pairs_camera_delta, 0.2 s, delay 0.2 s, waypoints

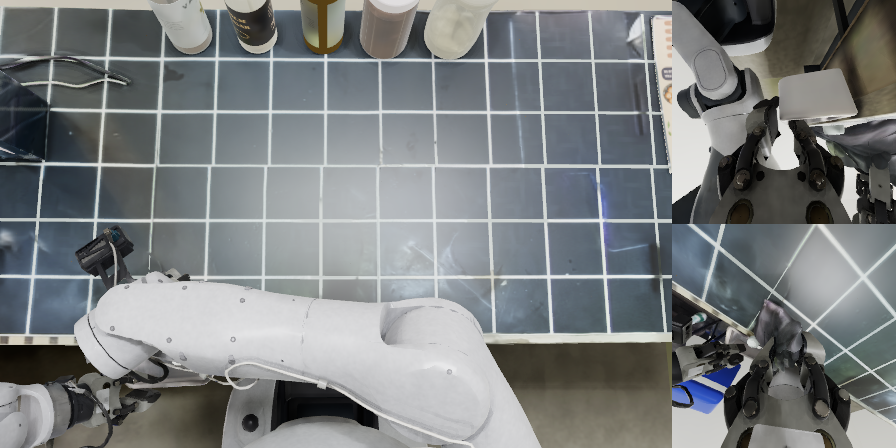R -262 109 772, -20 1 98, 79 -60 17, 27. L -315 271 837, 57 4 82, -3 -100 7, 10. Camera 857, 2 -13 -99

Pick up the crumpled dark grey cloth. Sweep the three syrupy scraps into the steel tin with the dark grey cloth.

R: position x=-2 y=+2 z=+0 rotation rx=+0.1 ry=+0.0 rz=+0.0 grip=-27 | L: position x=-52 y=+2 z=-1 rotation rx=-0.2 ry=-0.5 rz=-0.2 grip=-10
